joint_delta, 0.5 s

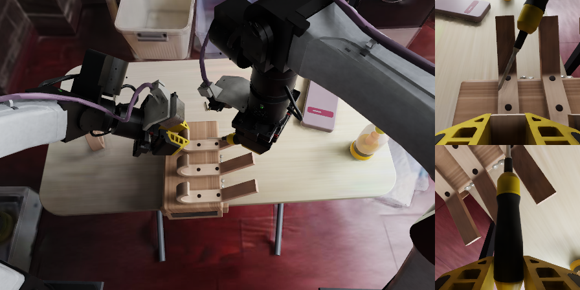R joints 40 108 106 -89 -2 -21, 262 -83 177, -4 1 -100, 87 -49 -4, 21. L joints -21 97 55 -15 49 49, 301 59 107, 5 -83 -55, -100 -7 1, 24. Camera 9 -23 635, 46 2 -89, 2 -100 -1

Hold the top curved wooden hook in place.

R522486525466517533479 L499499498495493497492
